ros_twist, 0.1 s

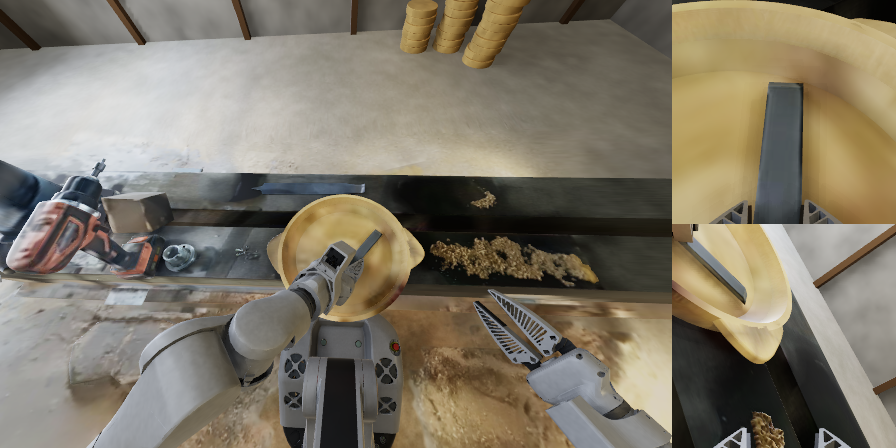R 274 -302 110, 85 39 -35, 50 -40 77, 32. L 380 -29 37, 55 -40 -73, -58 -81 1, 24. Base. Camera 215 3 563, 45 4 -89, 4 -100 -2

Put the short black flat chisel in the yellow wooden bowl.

right_twist: {linear: {x: 0.000, y: 0.000, z: 0.000}, angular: {x: 0.00, y: 0.00, z: 0.00}}
right_gripper: {position: 0.033}
left_twist: {linear: {x: 0.031, y: 0.027, z: -0.003}, angular: {x: 0.03, y: -0.05, z: 0.05}}
left_gripper: {position: 0.000}
cmd_vel: {linear: {x: 0.000, y: 0.000}, angular: {z: 0.00}}
